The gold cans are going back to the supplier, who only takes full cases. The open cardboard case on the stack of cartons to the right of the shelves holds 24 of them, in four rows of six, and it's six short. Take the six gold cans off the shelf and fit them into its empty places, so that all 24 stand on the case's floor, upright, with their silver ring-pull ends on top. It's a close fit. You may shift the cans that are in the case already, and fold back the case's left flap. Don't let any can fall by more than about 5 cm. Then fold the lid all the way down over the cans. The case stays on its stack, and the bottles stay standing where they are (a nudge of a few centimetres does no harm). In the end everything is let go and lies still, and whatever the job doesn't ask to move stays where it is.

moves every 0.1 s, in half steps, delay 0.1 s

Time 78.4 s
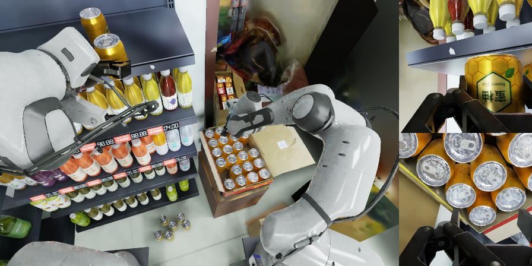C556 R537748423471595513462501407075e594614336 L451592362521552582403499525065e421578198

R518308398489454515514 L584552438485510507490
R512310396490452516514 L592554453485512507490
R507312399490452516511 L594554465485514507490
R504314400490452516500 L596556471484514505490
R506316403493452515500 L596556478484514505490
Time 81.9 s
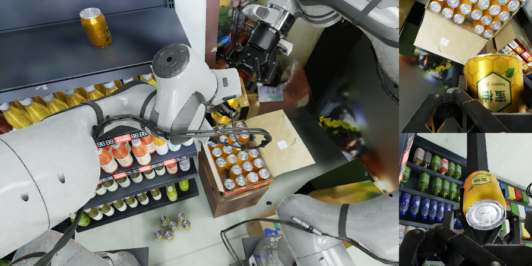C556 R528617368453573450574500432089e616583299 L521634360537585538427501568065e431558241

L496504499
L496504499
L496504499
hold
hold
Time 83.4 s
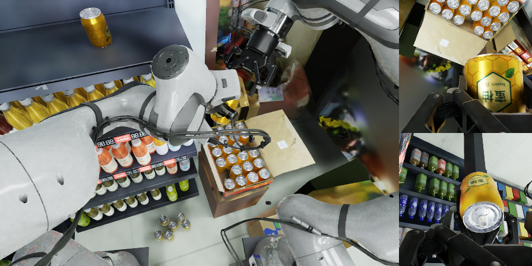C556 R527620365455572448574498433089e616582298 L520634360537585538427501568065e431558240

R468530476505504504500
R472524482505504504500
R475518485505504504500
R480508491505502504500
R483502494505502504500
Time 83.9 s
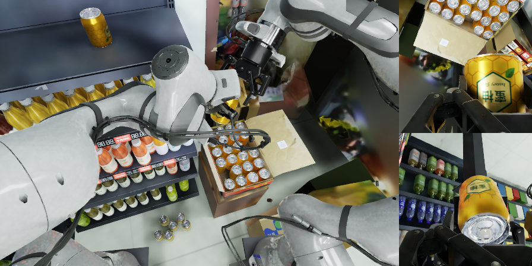C556 R524625362455573448574498433089e617581296 L520634360537585538427501568065e431558240

R484496499505502504500
R485494501505502504500
R485494501505504504460
R485494501505504504460
R488496498505502504460
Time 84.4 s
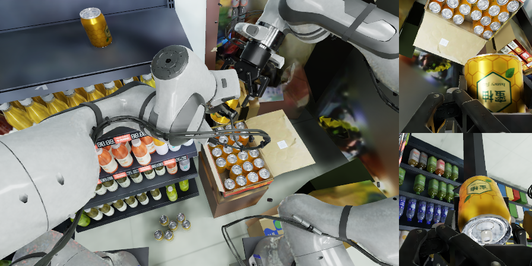C556 R523625362455573449574499433076e617581295 L520634360537585539427501568065e431558240

R492496497501502503460
R496498499501502503460
R499498496499500502460
R499498496499500502460
R499498497497498501460
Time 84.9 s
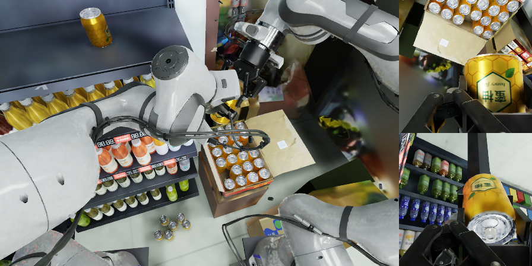C556 R522625362453573451573501432063e617581294 L520634360537585539427500568065e431558240

R499498497
hold
hold
hold
L500498500500498500524
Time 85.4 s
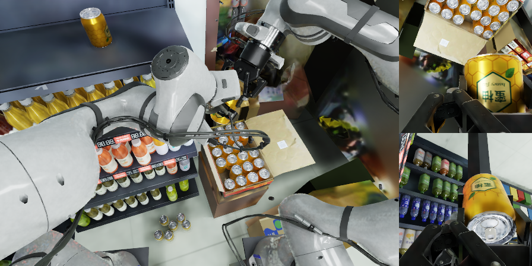C556 R522625362453573450573501432063e618582295 L520634360537585539427500569065e431558240

L498498499500498500524
R506504506 L491492490500498500524
R515510518 L484488480499498502517
R534524537 L469480460497500501508
R550536553 L454476444
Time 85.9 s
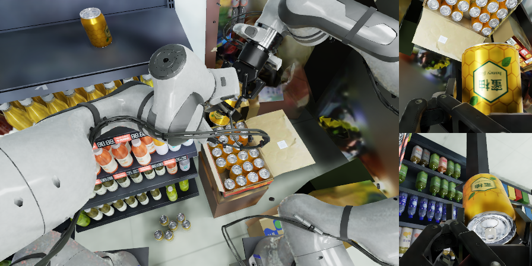C556 R522626361453572449574500433063e619583296 L520631360537583541427500568089e429559237

R558560560504506495490 L424468436499494502500
R558580558506508494490 L400462432504488499500
R552610547510514491490 L373454438510478497500
R540636539513518487490 L352452443514470496500
R530660523516520484490 L339450452516464495500
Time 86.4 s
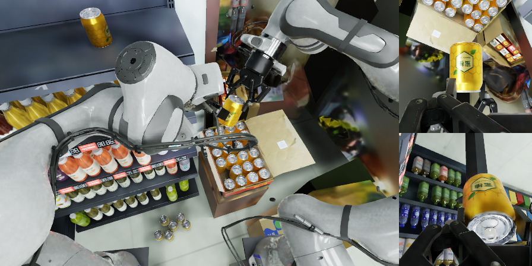C556 R530642369454574452571498429063e621586297 L505620355536579549421499561089e423564221

R528674510517522482490 L333452458519462494500
R530678504517524482490 L331454464521462494500
R533680503515524480490 L332456466521462494500
R535680501516526478490 L335456469521462494500
R537680502515528475490 L338456472521462494500
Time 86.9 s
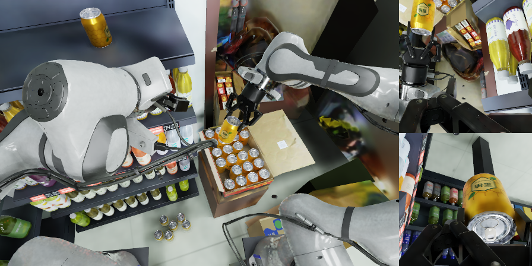C556 R532674369455581462562498422063e624589296 L475606352527568569408497540089e421578198

R539680503515528474490 L341456478519462494500
R540680505516528472490 L343456483520462492500
R537680508516526472490 L347458497520462492500
R535678510517526470490 L348460512520462492500
R532676511519524470490 L362470546517468493500
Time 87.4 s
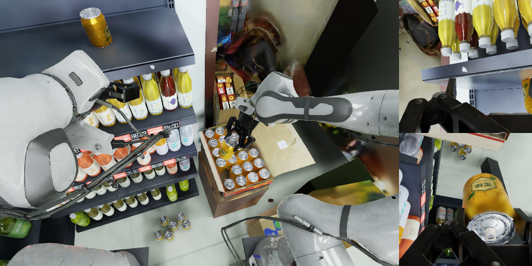C556 R534708367459587473549497413063e622591302 L446592351512554583401499515089e427588187

R532672511519524470490 L375480576510476495500
R530662512519524470490 L406500614503486499500
R529654514518524472490 L431512648497496501500
R523630518517520476490 L450516660492500504500
R518612523518518479490 L461518664490504505500
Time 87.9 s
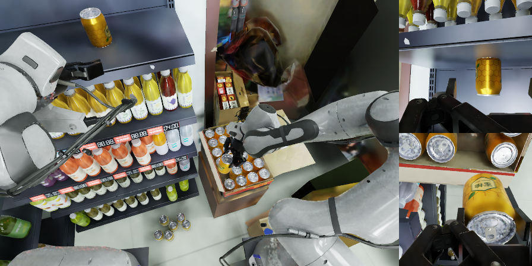C556 R534741364468593483537496407063e612597318 L426588365503546589400502502089e430580195

R515584530516516484490 L476516644490506505500
R514564532515514488490 L485514619492506506500
R517532536511510491490 L496510581494506506500
R522510535511508493490 L502508549496506505500
R524494534512506496490 L507508528496508505500
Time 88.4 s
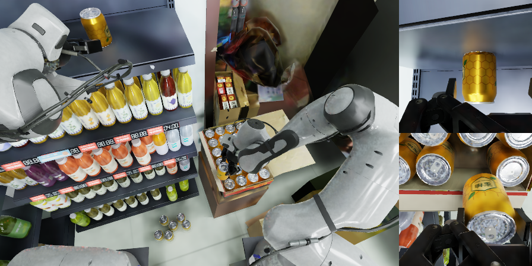C556 R533755363474596487532496405063e601602328 L422589384502549587400502502089e427566213

R525488532511506498490 L507508515496508505500
R526488528510504497490 L509510510496508505500
R525486527510504497490 L509512510496506505500
R522486522508502496490 L509512510497506503500
R518486515505502498490 L506510508
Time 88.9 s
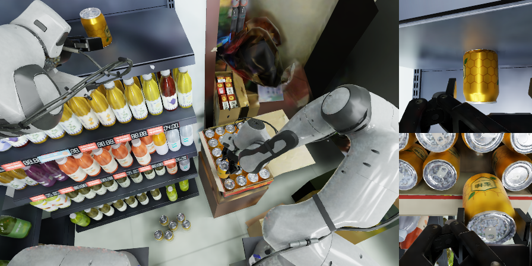C556 R534755367474596491530499405063e600602329 L422589385504549587400501504089e426565215

R513488506 L502506505
R506492500
R502496494
R499498489
R499500489
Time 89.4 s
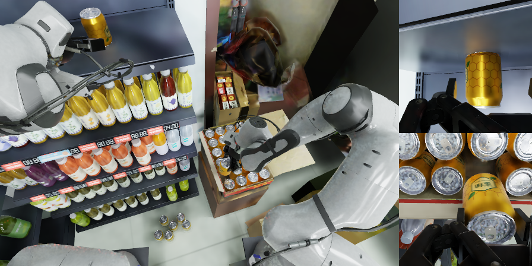C556 R536754368475597492530500404063e600601328 L423590386505549587400500505089e425565217

R500500494
hold
hold
hold
R506508502 L501506511
R511516504 L500510523
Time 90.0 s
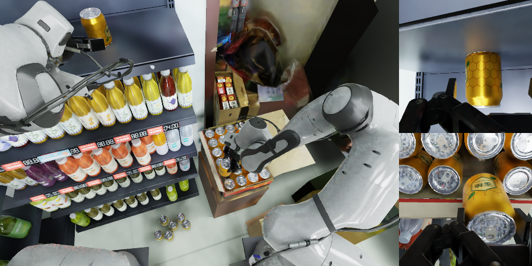C556 R536754367475596492529500404063e600601328 L423590386505549587400500505089e425564218

R509526503 L502520549
R503532503 L504524575
R496528505 L504526594
R490526505 L504526605
R487522508 L504522601
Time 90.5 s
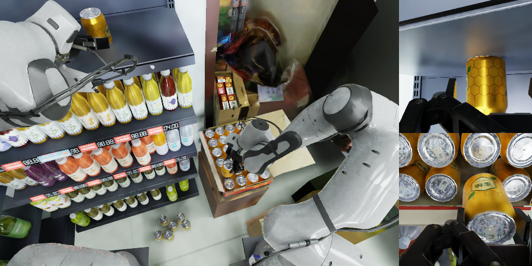C556 R539756367475597492529500404063e601601328 L423594395505551586400500506089e425561226

R486520510 L503516592
R486518510 L500510576
R486518510 L498504561
R489516509 L498498542
R492514506 L500496525
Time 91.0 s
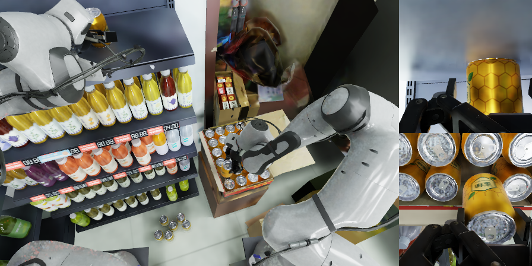C556 R538757367475597492529500404063e601603329 L424598406504551586400499506089e424558239

R497514503 L499494515
R499512502 L499494510
R502516501 L499494508503498497460
R502520501 L499496508503498497460
R500530500 L499498508503498499460
